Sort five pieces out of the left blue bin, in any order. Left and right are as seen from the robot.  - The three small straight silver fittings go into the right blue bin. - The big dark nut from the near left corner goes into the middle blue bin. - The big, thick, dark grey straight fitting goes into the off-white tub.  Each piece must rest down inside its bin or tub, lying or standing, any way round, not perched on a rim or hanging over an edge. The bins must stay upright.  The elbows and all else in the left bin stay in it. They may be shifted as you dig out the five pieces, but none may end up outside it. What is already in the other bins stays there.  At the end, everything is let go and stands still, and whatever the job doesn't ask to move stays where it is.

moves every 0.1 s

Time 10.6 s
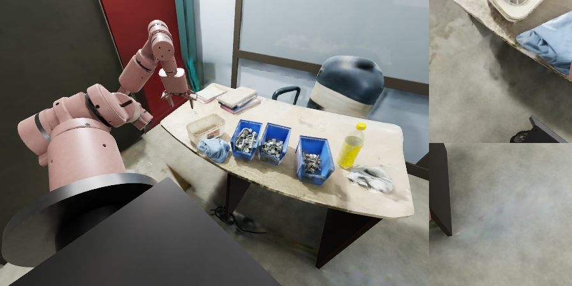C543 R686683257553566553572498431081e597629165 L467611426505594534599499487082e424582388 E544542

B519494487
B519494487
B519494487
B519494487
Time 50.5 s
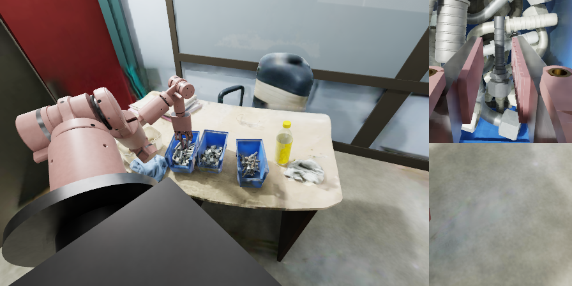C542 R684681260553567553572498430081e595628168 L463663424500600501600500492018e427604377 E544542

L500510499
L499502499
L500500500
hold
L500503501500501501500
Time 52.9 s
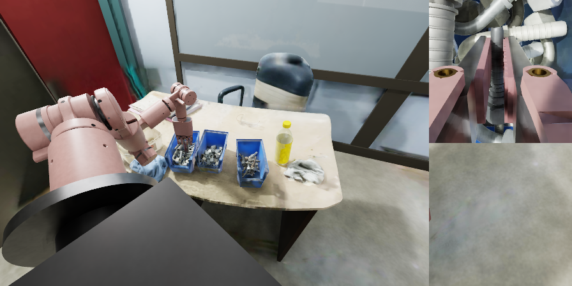C542 R684681260553567553572498430081e595628168 L464669425500600501600500490007e427606376 E544542

L500500500500500500494
L500500500500500500494
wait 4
L500498500
L500495500
L500494500
L500494500
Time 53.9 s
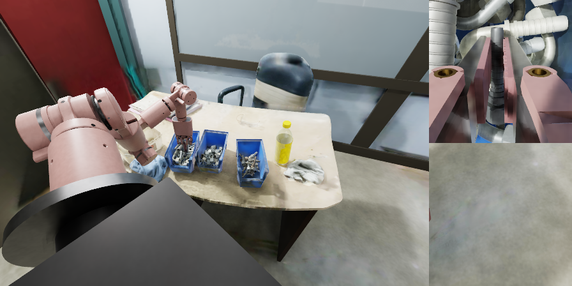C542 R684681260553567553572498430081e595628168 L464669424499600500600501490007e427606376 E544542

L500493501
L501492501
L501481500
L501470500
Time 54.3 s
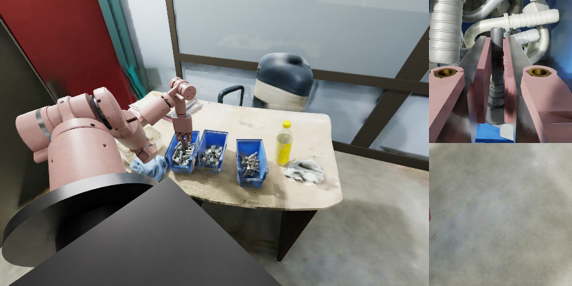C542 R684681260553567553572498430081e595628168 L464664423499600500600501490007e427604377 E544542

L501456502
L501445502
L521450499
L539459496503500500494
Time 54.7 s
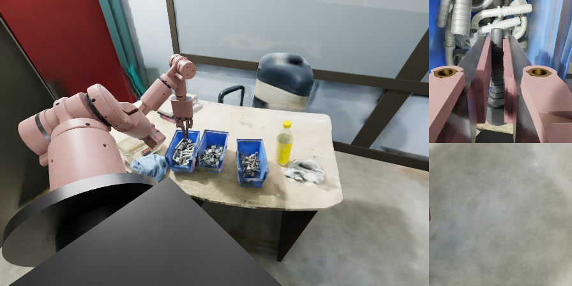C542 R684681260553567553572498430081e595628168 L468641423499600501600501492007e435596385 E544542

L552479493504501501494
L562497491504501502494e536489507
L562503488503501502494e537489504
L561503489503501502494
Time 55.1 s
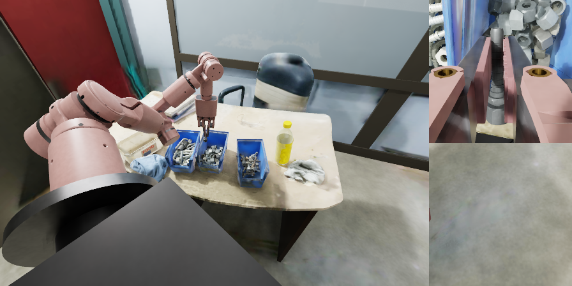C542 R684681260553567553572498430081e595628168 L494639418496600506600505492007e452591387 E544542

L563502489503500502494
L564502489503500502494
L563503489503501502494
L562503488504501502494
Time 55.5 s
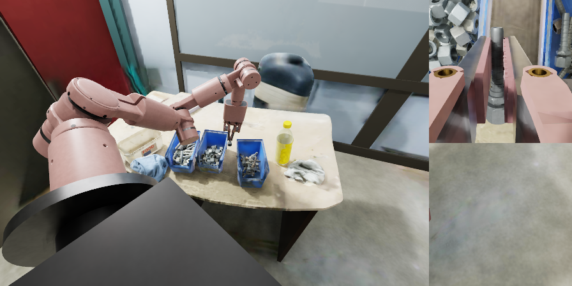C542 R684681260553567553572498430081e595628168 L521641414493599511599508492007e473584383 E544542

L555501490503500502494
L547500491502500501494
L534499494502500501494
L521499496
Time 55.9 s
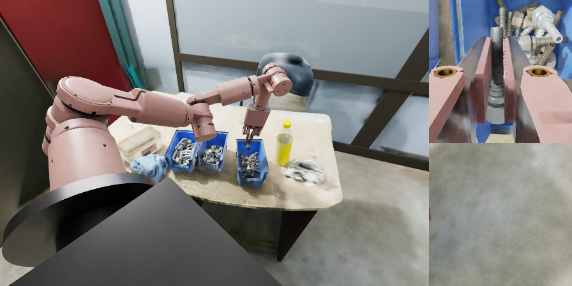C542 R684681260553567553572498430081e595628168 L539642410491599514599510493007e488575376 E544542

L510499498
L503499499
hold
hold
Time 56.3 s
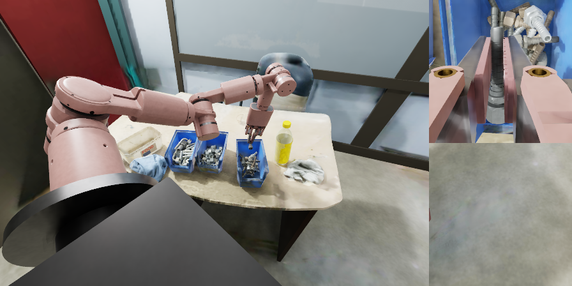C542 R684681260553567553572498430081e595628168 L540641410491599514599510493007e489574375 E544542

hold
L500511502502501499494
L500521504503501499494
L498533506502500499494
L499540508502500499494
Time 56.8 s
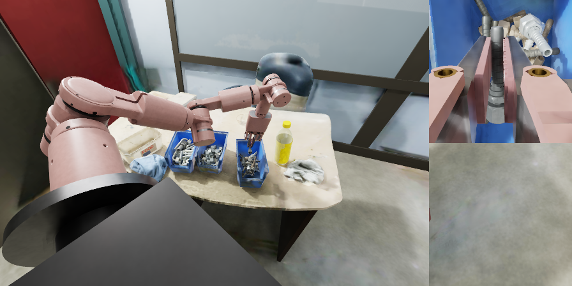C542 R684681260553567553572498430081e595628168 L541652412493598518599508492007e487579375 E544542

L497541507
L495539506
L496530505
L497520503
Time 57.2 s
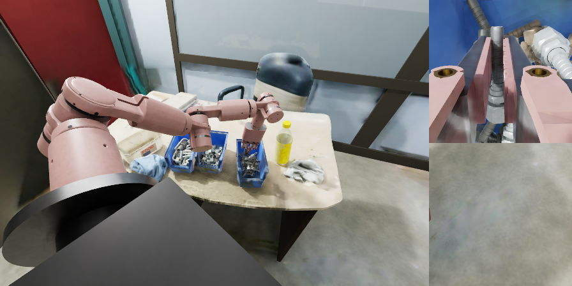C542 R684681260553567553572498430081e595628168 L540666415493598518599509493007e486583373 E544542

L499510501
L499502500
hold
hold
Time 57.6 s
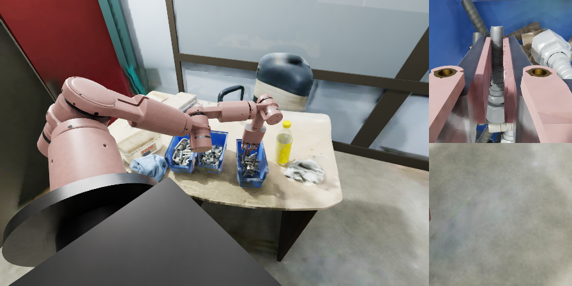C542 R684681260553567553572498430081e595628168 L540668415493598519599508493007e487584373 E544542

L500500500500500500514
L500500500500500500511
L500500500500500500508
hold
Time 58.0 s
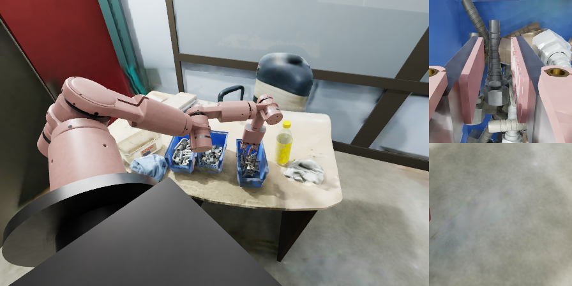C542 R684681260553567553572498430081e595628168 L540668415493598519599508493017e487584373 E544542

hold
hold
L501489498
L502479496
